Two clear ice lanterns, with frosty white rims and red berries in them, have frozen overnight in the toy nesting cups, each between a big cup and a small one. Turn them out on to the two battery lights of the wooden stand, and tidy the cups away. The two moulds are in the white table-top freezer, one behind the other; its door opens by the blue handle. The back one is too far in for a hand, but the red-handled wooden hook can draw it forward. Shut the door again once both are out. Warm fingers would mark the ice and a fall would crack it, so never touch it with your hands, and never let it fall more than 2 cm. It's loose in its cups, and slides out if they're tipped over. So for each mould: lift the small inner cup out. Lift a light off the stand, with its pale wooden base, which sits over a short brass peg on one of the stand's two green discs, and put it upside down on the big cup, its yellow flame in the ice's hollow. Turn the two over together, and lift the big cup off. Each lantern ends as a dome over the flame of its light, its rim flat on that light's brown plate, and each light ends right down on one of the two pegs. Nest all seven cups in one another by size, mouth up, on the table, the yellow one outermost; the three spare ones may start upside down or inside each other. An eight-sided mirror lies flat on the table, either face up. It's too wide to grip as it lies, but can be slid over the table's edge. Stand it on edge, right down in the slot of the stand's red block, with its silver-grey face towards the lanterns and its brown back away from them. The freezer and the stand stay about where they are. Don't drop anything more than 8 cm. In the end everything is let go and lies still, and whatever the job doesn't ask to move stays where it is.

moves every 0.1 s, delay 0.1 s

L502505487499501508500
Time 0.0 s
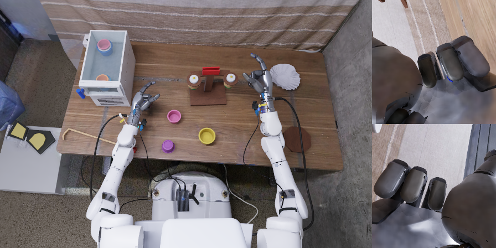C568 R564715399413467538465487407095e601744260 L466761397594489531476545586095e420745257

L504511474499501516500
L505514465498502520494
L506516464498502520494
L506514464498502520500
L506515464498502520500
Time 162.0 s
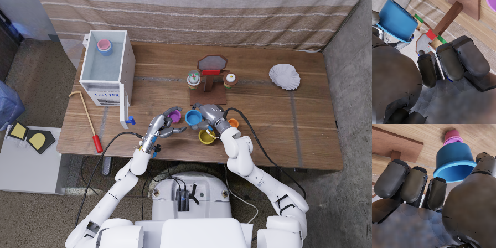C568 R510753355456589510482503402074e599745261 L493752354593528523475504597079e409741230

R483530487499504501490 L471530485494489504500
R483531487498504501490 L470530486494488504494e493489475
R483531489499504501490 L468530487494487505494e493488476
R484529489499504501490 L471529487494489505500
R485530489499504501490 L469528488494489505500
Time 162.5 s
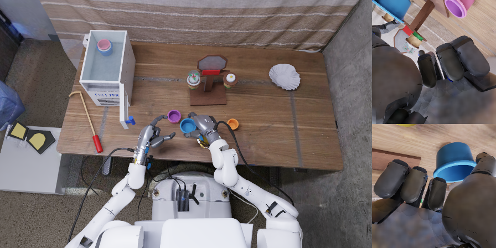C568 R504769350457589513474501404074e592751253 L479761348585534540455508589076e406737218

R484530489500505502490 L467527489494488505500
R485529489500505501490e480510478 L469525490494488504500
R485530489499504501490 L468524490494488504495
R485530490499505501490 L466524491494488505495
R487529491499505501490 L467523491495488504500
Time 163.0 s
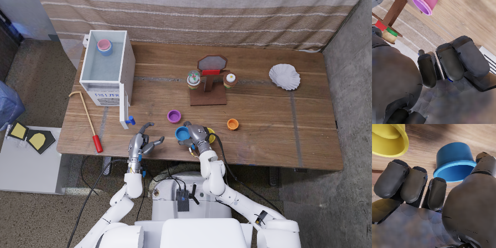C568 R498784346457589517465501406074e583755245 L464770345573542554437511577070e407734209

R491515494 L467522492495488504500
R496503498 L465523492494488504500
R498494503 L466521493494488504500
R498494503 L466520493494488504500
R498494503 L464519493494488504500
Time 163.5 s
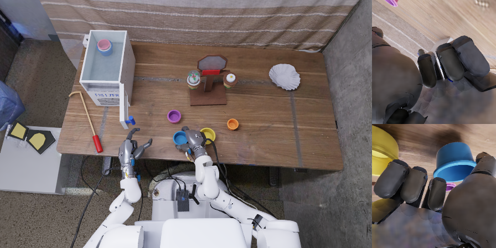C568 R496789344457589516463499407074e580757242 L447777343557550565421512560070e411734203

R498494503 L465518494495488504500e515505488
R498495502 L464517494495488504493e518507489
R499496502 L463518494494487504493
R500497502 L464517494494488504500
R500498501 L464514495495488504500
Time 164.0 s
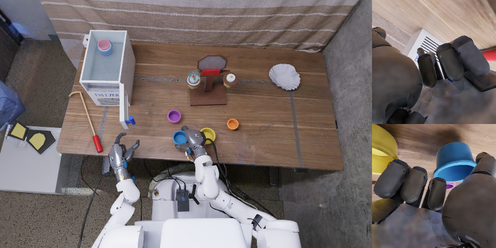C568 R495788344457589517463500407074e579757242 L432782342541557571411511543063e417737199

L462514496495488504500e520510497
L464513496495488504500e522511497
L462515495495487503500
L460514495495487504500
L461513495495488504500
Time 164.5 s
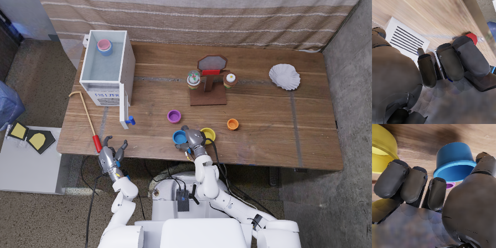C568 R495788344457589517463500407074e579757242 L413786341521563575403507521063e425742200

L462512494494488504500e519511506
L462511494494488503500e522513507
L464512494495488502500
L475510496496492502500
L480508496497494502500
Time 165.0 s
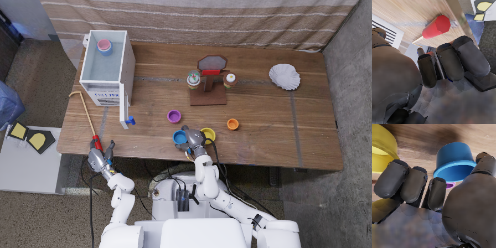C568 R495788344457589517463500407074e579757242 L399788340506568574400504505063e432746203

L480508495497494502500e512506506
L480509494496494502500e514507506
L484510495496495501500
L487509496497496501500
L489508496497496501500
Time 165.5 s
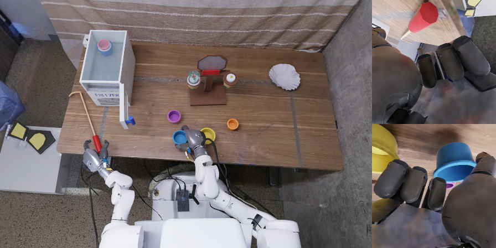C568 R495788344457589517463500407074e579757242 L392788340499569572400501497063e435748206

L489508495497497501500
L490508496497497501500
L489508495497497501500e510504504
L491508496497497501500e512504504
L494509496498498500500
